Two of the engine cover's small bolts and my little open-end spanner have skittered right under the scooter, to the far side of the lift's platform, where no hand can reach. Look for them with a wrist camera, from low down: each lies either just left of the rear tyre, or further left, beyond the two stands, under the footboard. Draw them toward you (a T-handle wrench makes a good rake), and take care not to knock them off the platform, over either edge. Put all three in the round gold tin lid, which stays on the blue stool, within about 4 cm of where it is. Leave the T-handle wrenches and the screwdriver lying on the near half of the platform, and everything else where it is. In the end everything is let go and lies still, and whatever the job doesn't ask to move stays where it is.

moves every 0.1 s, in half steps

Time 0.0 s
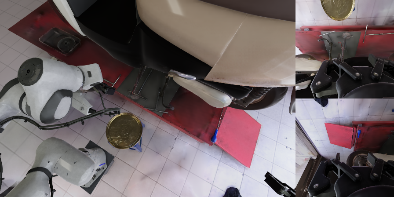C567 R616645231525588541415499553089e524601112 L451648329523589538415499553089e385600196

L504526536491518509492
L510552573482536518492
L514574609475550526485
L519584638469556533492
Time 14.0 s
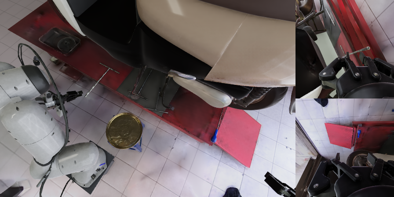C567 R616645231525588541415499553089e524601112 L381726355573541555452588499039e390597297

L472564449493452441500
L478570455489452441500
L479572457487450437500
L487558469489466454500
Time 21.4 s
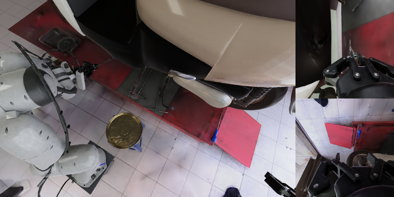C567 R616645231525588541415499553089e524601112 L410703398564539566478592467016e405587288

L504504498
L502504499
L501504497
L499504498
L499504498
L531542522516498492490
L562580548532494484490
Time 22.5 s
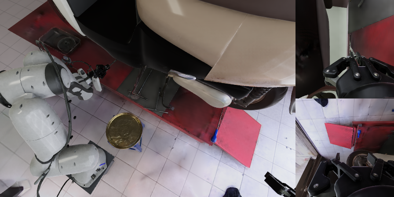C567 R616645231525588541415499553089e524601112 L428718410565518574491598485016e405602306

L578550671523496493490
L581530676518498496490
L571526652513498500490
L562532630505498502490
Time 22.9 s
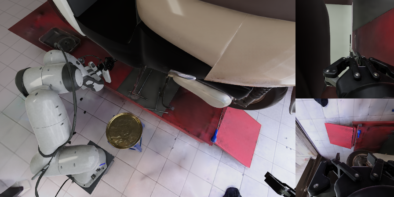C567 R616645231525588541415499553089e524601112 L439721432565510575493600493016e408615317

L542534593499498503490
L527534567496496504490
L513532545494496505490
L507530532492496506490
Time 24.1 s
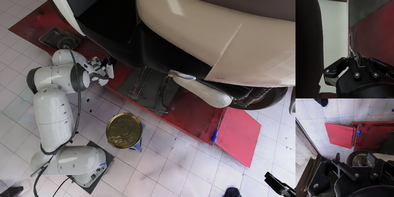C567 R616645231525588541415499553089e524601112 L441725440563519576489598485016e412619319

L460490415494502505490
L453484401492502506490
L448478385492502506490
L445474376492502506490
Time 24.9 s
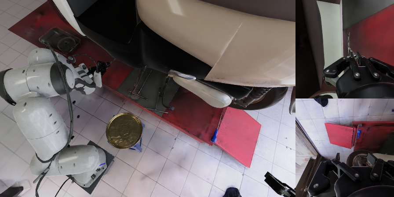C567 R616645231525588541415499553089e524601112 L424719414561531573482595475016e407600305

L446456368489502505490
L448452372487502506490
L450446377484500508490
L451442384480500510490
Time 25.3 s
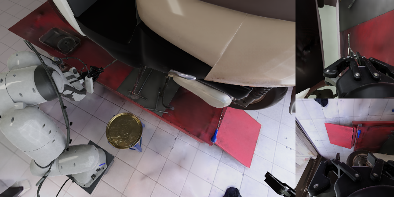C567 R616645231525588541415499553089e524601112 L415714397561538570478592469016e406590293

L454438389479498511490
L454434393479498511490
L454436393479498512490
L454440393481498512490
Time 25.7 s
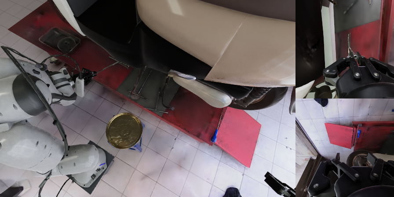C567 R616645231525588541415499553089e524601112 L407706384558550564471587459016e407582278

L454444393480498510490
L455448395482498509490
L456452397484496508490
L456456399486496507490
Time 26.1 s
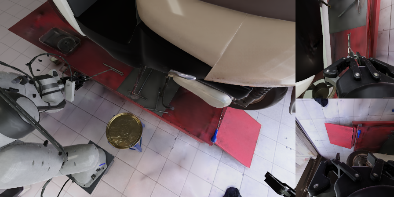C567 R616645231525588541415499553089e524601112 L399699370555559559466580450015e407577262

L463462407487498506490
L467466416489498505490
L475472432493498504490
L480478443
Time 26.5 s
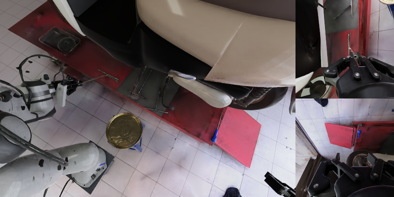C567 R616645231525588541415499553089e524601112 L393695358552565555464576446015e408575249

L490484462
L498490479
L504492489
L504494496
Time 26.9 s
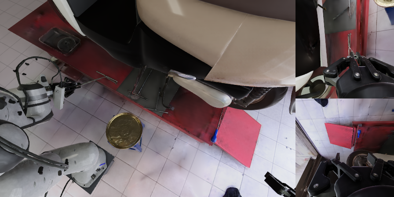C567 R616645231525588541415499553089e524601112 L392695355552565555464575445015e409575245

L504494498
L504494498
L504494498
L504494498
L504494500
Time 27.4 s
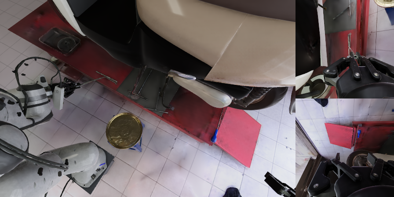C567 R616645231525588541415499553089e524601112 L391694355551565556464575445015e409575244

L505496502
L505498502
L505500502
hold
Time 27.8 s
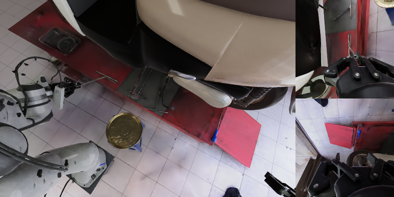C567 R616645231525588541415499553089e524601112 L392694355552565556464576445015e409575243

hold
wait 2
L514480529496500500490
L529462559492500502490
L520462595496502500490
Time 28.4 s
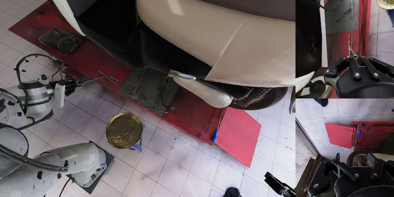C567 R616645231525588541415499553089e524601112 L395691358553565554465575444016e409575244

L505470618502502499490
L468506639509502496490
L441538655515502490490
L423566670520506486490
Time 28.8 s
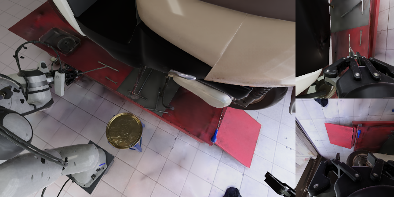C567 R616645231525588541415499553089e524601112 L393686374555560558468579448015e407576256

L413582680522508487490
L412590687522508487490
L412592691525508488490
L414590692527508487490
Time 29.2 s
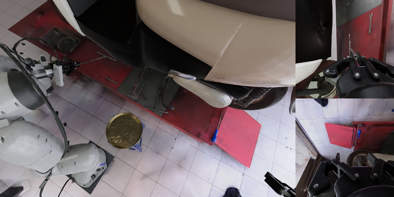C567 R616645231525588541415499553089e524601112 L383694397560550562472586457016e401585283

L416590691530508485490
L439572642523506488490
L461556593516506492490
L479536553511504495490
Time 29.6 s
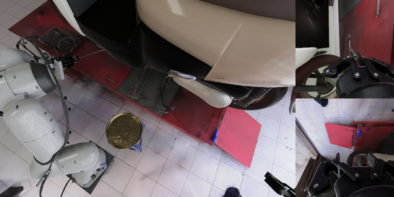C567 R616645231525588541415499553089e524601112 L375702415563544564474590464016e395599301

L490516529511502495490
L495506521510500493490
L496506515510500493490
L495512512506500495490
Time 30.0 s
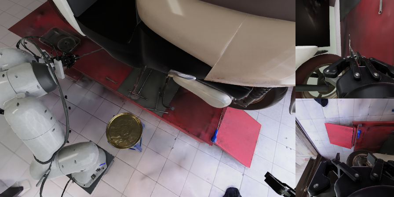C567 R616645231525588541415499553089e524601112 L374702417564541565476591467016e393602303

L495514507
L498512505
L502504504
hold
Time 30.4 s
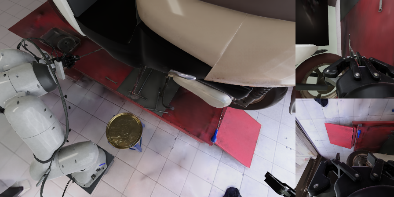C567 R616645231525588541415499553089e524601112 L373704418565539565477592468016e391604304

L502496499
L501496497
L500498496
L500498496
L524532526514496493490
L548568556529494486490
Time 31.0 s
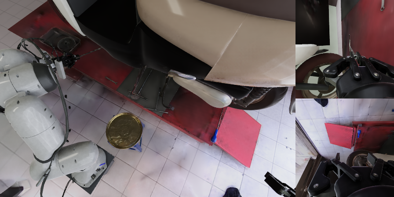C567 R616645231525588541415499553089e524601112 L375704420565535567479593471016e391606306

L573596589538492481490
L583618608538494481490
L583602631530496485490
L579574646521498489490
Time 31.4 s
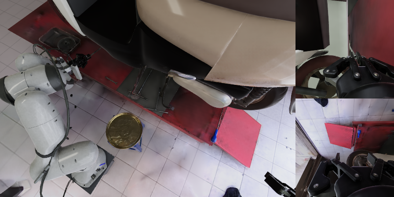C567 R616645231525588541415499553089e524601112 L387717432564519574488598486016e390618314

L576546657515500495490
L575532664510500497490
L566530646
L560532626
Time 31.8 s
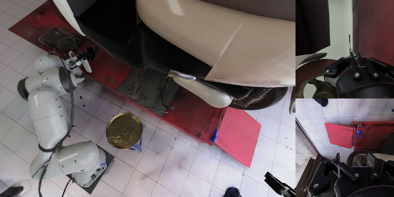C567 R616645231525588541415499553089e524601112 L399720455565509575492600495016e392635322

L541536591493498504490
L524536566489498505490
L511534544486498507490
L506530530484498508490
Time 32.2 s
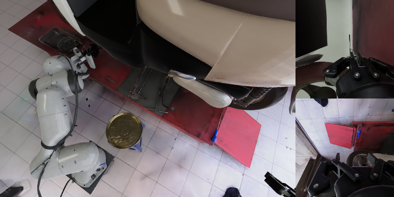C567 R616645231525588541415499553089e524601112 L403722463565511575491599494016e395643325

L506530521482500509490
L510532515481500512490
L509534509483500511490
L507534501487500509490
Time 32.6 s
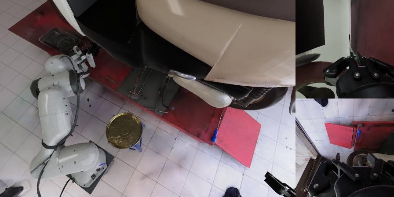C567 R616645231525588541415499553089e524601112 L403723465564515575489599490016e396644325

L496528482488502508490
L485522465487502509490
L476514447487502509490
L471502432486502507490
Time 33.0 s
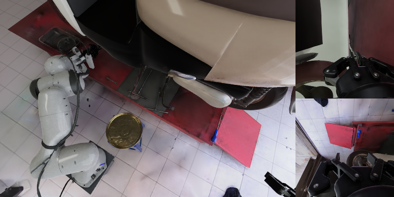C567 R616645231525588541415499553089e524601112 L400725463563518575487598487016e395642325

L467488416486502507490
L465478402486502507490
L458474384485504510490
L457472372485504510490
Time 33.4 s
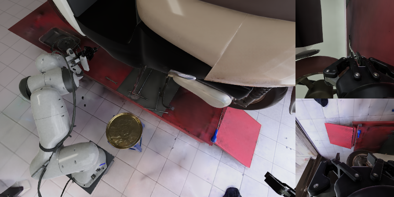C567 R616645231525588541415499553089e524601112 L392722453562523575485597482016e393633322

L457468363485504510490
L457468359484504508490
L457466356484504508490
L459464355482504509490
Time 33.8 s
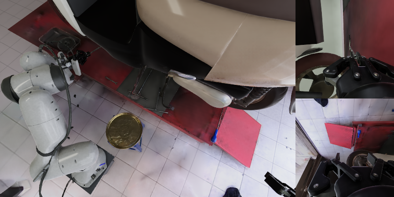C567 R616645231525588541415499553089e524601112 L383718438562529573482596477016e391620315

L461460359483504511490
L463456362481504512490
L465450366477504512490
L465446370475502512490
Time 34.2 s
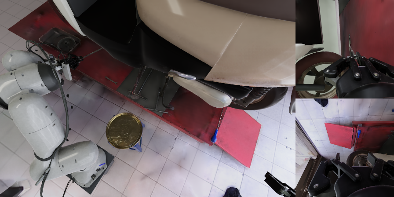C567 R616645231525588541415499553089e524601112 L374712422560538570476593471016e391608307

L465444375472502512490
L465442379472500512490
L465446384472498512490
L464448386471498514490
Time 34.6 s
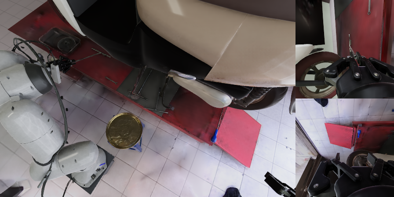C567 R616645231525588541415499553089e524601112 L366704407559548565471588462016e392598298

L463454389473498513490
L461456390474496515490
L459462391476496514490
L460464393476496514490
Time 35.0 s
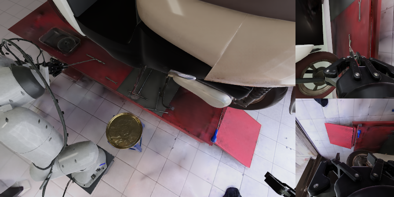C567 R616645231525588541415499553089e524601112 L360698395557556560467583454016e393591290

L465470402479496512490
L469476410481496512490
L474482426485496510490
L480488436486496507490
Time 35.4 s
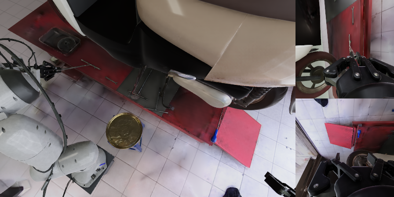C567 R616645231525588541415499553089e524601112 L354694383554563556463577449016e394586282

L489494454489496505490
L495498467491496504490
L500500478493498504490
L500500482493498504490
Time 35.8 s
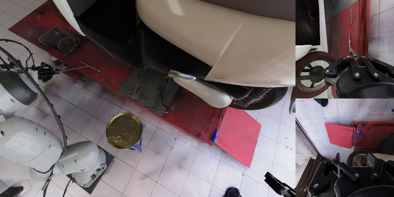C567 R616645231525588541415499553089e524601112 L353693380554564555463577447016e395585280

L500500482494498505490
L500500482494498505490
L499502485494498505490
L499504489496498504490
